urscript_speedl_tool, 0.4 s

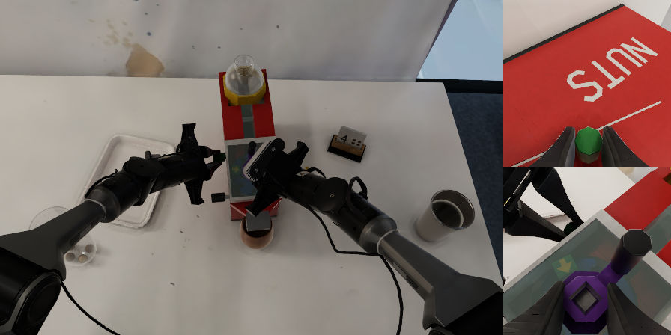R 16 664 383, -56 58 59, 62 -18 77, 28. L -74 712 437, 52 62 59, -9 -65 76, 19. Camera 854, 1 86 50, 100 -1 0

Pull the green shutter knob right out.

speedl(in_tool([0.000, 0.000, 0.000, 0.00, 0.00, 0.00]), a=5) # right
rq_move(132) # right
speedl(in_tool([0.012, 0.001, -0.008, 0.00, 0.00, 0.00]), a=5) # left
rq_move(218) # left
